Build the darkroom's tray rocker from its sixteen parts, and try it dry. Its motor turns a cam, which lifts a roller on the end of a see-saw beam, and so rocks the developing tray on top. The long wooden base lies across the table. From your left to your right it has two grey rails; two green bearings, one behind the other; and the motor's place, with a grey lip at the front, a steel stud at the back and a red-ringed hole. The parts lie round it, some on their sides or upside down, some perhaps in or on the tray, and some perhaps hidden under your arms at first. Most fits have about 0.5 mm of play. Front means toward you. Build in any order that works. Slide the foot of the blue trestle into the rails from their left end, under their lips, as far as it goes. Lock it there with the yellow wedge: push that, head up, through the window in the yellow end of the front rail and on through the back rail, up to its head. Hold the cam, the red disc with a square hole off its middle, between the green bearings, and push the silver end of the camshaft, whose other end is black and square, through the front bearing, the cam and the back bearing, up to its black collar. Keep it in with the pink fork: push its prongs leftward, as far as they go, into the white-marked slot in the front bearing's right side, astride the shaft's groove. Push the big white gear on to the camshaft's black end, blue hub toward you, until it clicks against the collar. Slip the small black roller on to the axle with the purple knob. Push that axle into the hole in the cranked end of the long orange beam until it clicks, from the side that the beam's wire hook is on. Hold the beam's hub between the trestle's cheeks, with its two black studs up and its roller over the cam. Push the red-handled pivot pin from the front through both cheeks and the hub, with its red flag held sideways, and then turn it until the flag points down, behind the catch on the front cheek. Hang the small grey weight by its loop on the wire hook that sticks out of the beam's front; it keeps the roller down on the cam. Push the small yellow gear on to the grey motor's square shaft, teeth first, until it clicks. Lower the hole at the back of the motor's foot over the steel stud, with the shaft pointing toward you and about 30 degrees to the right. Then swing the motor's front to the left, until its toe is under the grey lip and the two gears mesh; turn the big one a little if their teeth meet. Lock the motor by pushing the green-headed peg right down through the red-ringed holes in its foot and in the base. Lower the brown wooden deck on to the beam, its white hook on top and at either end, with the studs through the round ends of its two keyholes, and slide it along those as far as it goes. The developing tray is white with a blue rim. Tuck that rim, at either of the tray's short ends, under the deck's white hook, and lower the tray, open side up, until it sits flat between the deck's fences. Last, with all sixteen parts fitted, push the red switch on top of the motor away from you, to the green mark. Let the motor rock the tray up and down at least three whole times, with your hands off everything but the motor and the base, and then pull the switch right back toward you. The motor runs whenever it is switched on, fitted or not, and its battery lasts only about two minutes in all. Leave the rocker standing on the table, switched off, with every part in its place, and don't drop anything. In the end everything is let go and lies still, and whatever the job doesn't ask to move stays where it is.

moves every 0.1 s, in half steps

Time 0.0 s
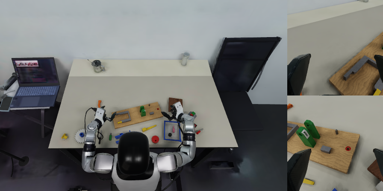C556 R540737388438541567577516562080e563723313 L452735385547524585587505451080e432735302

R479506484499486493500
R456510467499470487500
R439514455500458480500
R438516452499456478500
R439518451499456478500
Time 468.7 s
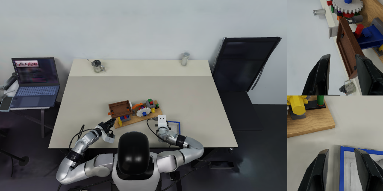C556 R538750371517560578598480495032e569710314 L464722358559536572465592483030e416711284

R507528470485506495500
R504528471486506496500
R504528471486506496500
R507524475487504494500
R506522476489504495500
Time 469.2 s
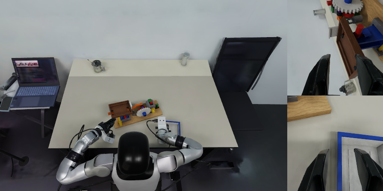C556 R539754367522566572597476492032e568712314 L464722358559536572465592483030e416711284

R505520478488504497500
R505520478490504498500
R505520478490502498500
R502516481493502497500
R502512486495500498500
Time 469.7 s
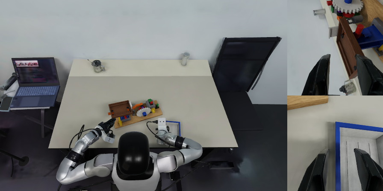C556 R540757365525569568596474490032e568712314 L464722358559536572465592483030e416711284

R500510489
R502506490
R500506491
R498506490
R497504492
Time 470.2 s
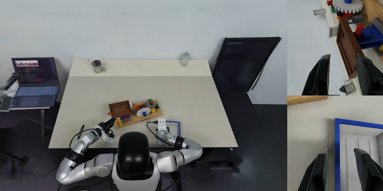C556 R541758364526570567596474491032e568713314 L464722358559536572465592483030e416711284

R498502495
hold
hold
hold
R501510512
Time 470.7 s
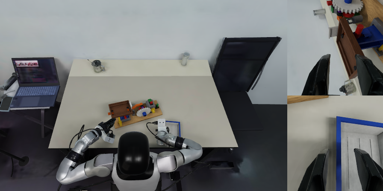C556 R540758364525570567596474491032e568713314 L464722358559536572465592483030e416711284

R501518522501500503500
R502520525
R504516526
R502512521
R503512519504502502500
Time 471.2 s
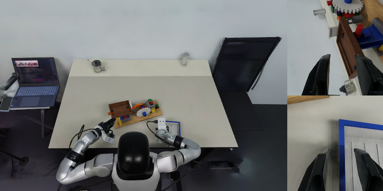C556 R541762367525570567596475491032e567715315 L464722358559536572465592483030e416711284

R502508516
R502508516
R504510515
R502510514
R501504512
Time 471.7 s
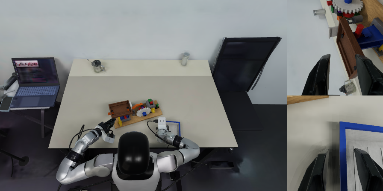C556 R542765370525570567596475490032e566716315 L464722358559536572465592483030e416711284

R499500508
R499496506502500501468
R498496505502500501468
R498496505502498501481
R498496505502500501493
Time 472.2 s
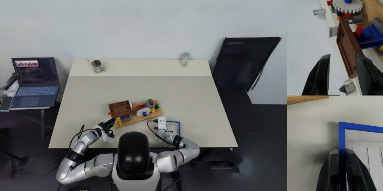C556 R542765370525570567596475490008e565716315 L464722358559536572465592483030e416711284

R498498505502500501493
R498498504500500500493
hold
hold
hold
